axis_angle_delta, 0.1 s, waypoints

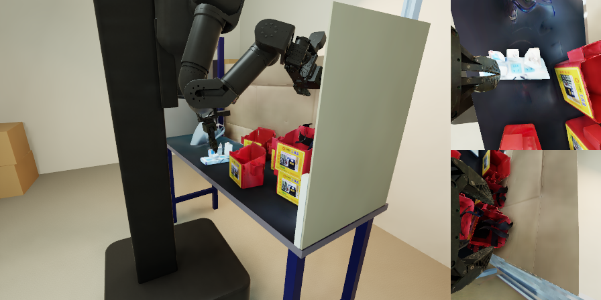R 381 -319 385, 78 25 -57, 31 -95 0, 95. L 147 166 66, 18 -8 -98, -7 -100 7, 0. Camera -312 -961 489, 40 86 -32, 91 -42 0

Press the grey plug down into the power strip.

left position: 0.8 0.3 -0.2; rotation: -0.90 0.15 -0.41 0.2
